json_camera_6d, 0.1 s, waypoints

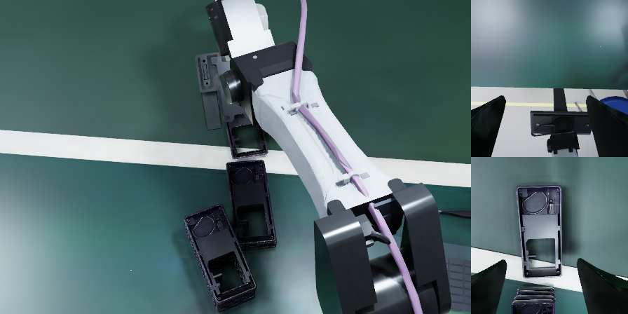R 16 -64 858, -6 -7 100, 99 -14 5, 76. L -297 13 548, 2 1 100, 100 6 -2, 87. Camera 809, 0 -44 -90
{"right": {"position": [0.016, -0.064, 0.858], "rotation": [-0.137, -0.987, -0.078, 0.988, -0.142, 0.054], "gripper": 0.076}, "left": {"position": [-0.297, 0.013, 0.548], "rotation": [0.064, -0.998, 0.006, 0.998, 0.063, -0.022], "gripper": 0.087}}

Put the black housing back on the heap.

{"right": {"position": [0.012, -0.066, 0.878], "rotation": [-0.150, -0.987, -0.061, 0.986, -0.154, 0.067], "gripper": 0.076}, "left": {"position": [-0.297, 0.013, 0.548], "rotation": [0.064, -0.998, 0.006, 0.998, 0.063, -0.022], "gripper": 0.087}}
